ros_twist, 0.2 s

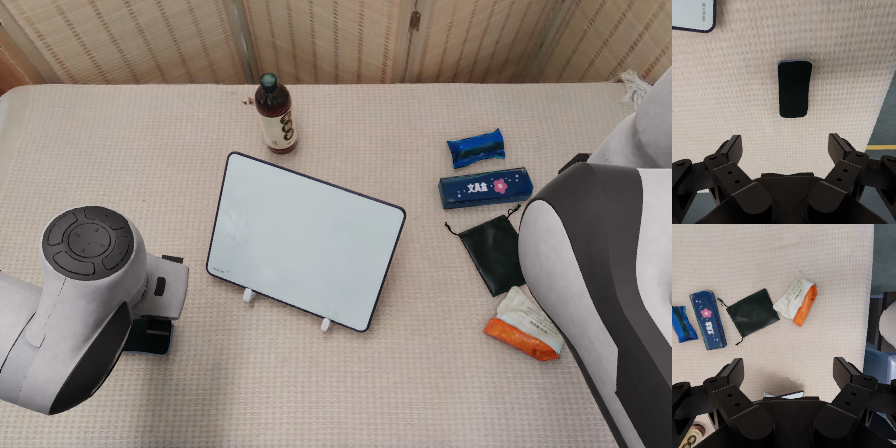R 331 -260 316, 2 -1 -100, -100 2 -2, 85. L 292 312 160, 4 35 -94, -100 6 -2, 85. Camera 138 -20 852, 38 3 -92, 2 -100 -2

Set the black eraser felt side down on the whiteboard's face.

right_twist: {linear: {x: 0.000, y: 0.000, z: 0.000}, angular: {x: 0.00, y: 0.00, z: 0.00}}
right_gripper: {position: 0.085}
left_twist: {linear: {x: -0.012, y: 0.038, z: -0.155}, angular: {x: -0.01, y: -0.01, z: -0.01}}
left_gripper: {position: 0.085}
